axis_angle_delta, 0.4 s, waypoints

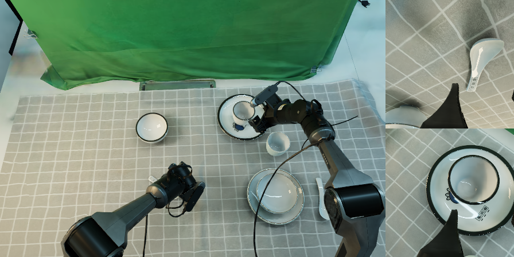R 491 -158 115, 40 36 -84, 67 -74 0, 65. L 277 144 62, 19 28 -94, -83 56 0, 65. Camera 30 37 971, 44 2 -90, 1 -100 -2

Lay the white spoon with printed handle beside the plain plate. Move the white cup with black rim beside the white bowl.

right position: 0.9 1.5 0.7; rotation: 0.54 -0.67 0.51 3.1; gripper: 6.6
left position: 0.0 0.0 0.0; gripper: 6.6
